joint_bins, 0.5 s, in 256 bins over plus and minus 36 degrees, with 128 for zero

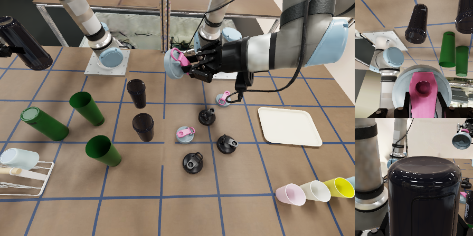R joints 31 -78 88 -27 -73 185, 318 -484 353, -21 94 -26, 98 22 -1, 73. L joints -86 -100 -80 -129 41 -55, 455 72 402, -36 -78 -51, 93 -32 -18, 33. Camera 819 15 709, -50 7 -86, 2 100 6

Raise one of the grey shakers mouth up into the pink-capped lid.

128 128 128 128 128 128 95 98 133 153 143 185 83 0
